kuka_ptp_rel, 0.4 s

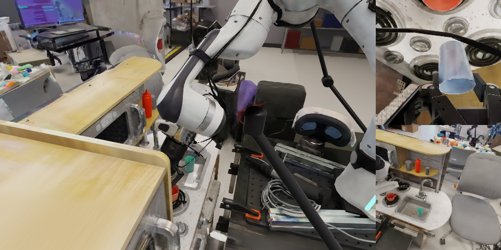R joints -39 54 48 -125 49 186 -121, 580 123 207, 31 48 -82, -86 51 -3, 48. Camera 312 586 747, 28 -81 -52, -95 -32 0

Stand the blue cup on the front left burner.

PTP_REL {A1 10.49, A2 3.36, A3 -1.68, A4 3.71, A5 -1.86, A6 1.00, A7 2.17}
GRIP(8.4)
